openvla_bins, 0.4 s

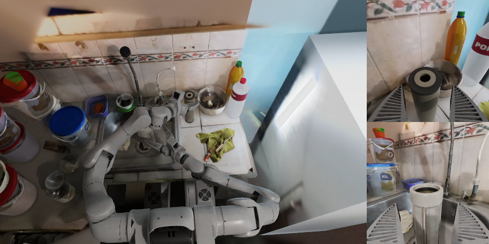R -163 69 1265, -69 -49 53, 71 -61 35, 119. L 34 -124 1259, 45 -32 84, 85 44 -29, 99. Camera 1230, -2 -52 -85

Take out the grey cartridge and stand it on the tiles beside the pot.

128 128 128 128 128 128 254 121 133 113 129 130 130 213
